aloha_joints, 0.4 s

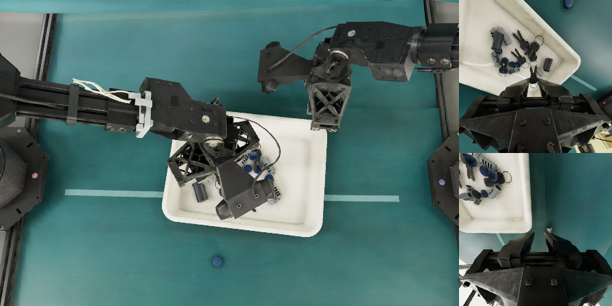R joints -23 6 26 1 60 -18, 138 -159 77, -1 -4 -100, 99 -10 -1, 24. L joints 3 22 5 0 66 63, 21 41 65, 0 6 -100, -49 87 5, 21. Camera -179 -3 797, 29 2 -96, 2 -100 -2
[0.054, 0.378, 0.087, 0.001, 1.158, 1.105, 0.34, -0.408, 0.104, 0.459, 0.011, 1.047, -0.321, 0.39]

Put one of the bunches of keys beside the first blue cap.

[-0.253, 0.454, -0.120, -0.006, 1.249, 0.141, 0.24, -0.136, 0.315, 0.064, 0.014, 1.208, -0.127, 0.48]
